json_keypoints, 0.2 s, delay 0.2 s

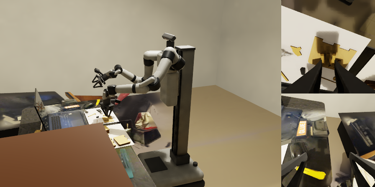R 585 -296 158, 85 -13 -51, -4 -98 18, 90. L 546 88 34, 0 -1 -100, -37 93 0, 24. Base. Camera 823 1780 824, -28 -90 -34, -95 30 0
{"right": {"points": [482.9, -280.9, 219.9, 587.0, -242.6, 148.4, 582.7, -350.2, 168.4]}, "left": {"points": [546.0, 88.3, 154.3, 537.5, 108.3, 34.2, 554.2, 67.1, 34.4]}, "base": [0.0, 0.0, 0.000]}

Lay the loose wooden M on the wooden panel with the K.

{"right": {"points": [483.0, -280.8, 219.9, 586.9, -242.6, 148.3, 582.7, -350.1, 168.3]}, "left": {"points": [550.8, 77.9, 153.1, 543.1, 96.1, 33.1, 558.0, 59.8, 33.0]}}
